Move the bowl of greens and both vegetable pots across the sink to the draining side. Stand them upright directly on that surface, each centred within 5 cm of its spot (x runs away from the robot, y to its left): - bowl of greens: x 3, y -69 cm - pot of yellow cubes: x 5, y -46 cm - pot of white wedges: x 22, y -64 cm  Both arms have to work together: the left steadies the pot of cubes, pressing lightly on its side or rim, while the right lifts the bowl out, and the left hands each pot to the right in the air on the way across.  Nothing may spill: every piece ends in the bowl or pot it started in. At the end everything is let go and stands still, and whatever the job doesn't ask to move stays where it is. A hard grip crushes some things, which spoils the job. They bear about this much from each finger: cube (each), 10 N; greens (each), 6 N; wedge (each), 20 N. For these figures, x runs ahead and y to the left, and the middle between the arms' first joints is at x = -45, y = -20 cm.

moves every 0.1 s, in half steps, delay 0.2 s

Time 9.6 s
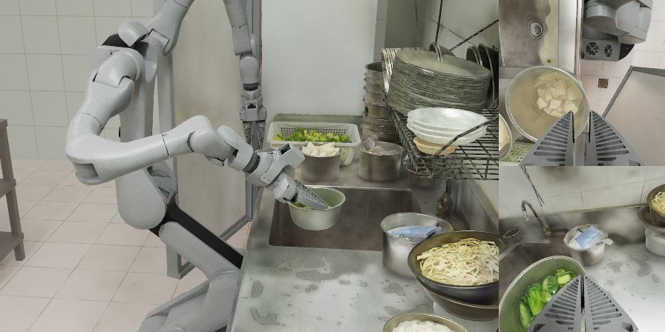C520 R552661608578559522513519403002e407625584 L509679788508599514400507504027e477521741

R429558381501518506498
R425556384500518504498 Le499494512
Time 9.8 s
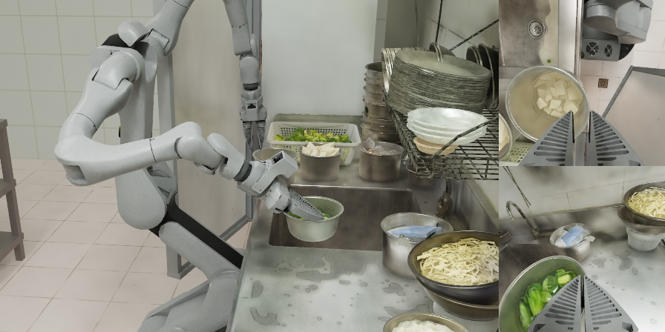C520 R547664595579559517507519402002e401626585 L509679789508599514400507504027e477521741

R419556388500518504498 Le499494512
R419554386500518502498
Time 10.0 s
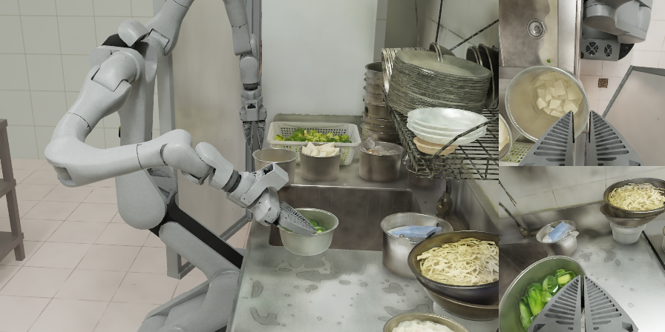C520 R541668583579560512501519402002e395627587 L509679789508599514400507504027e477521741

R421552390500518502498
R422550392500518502498
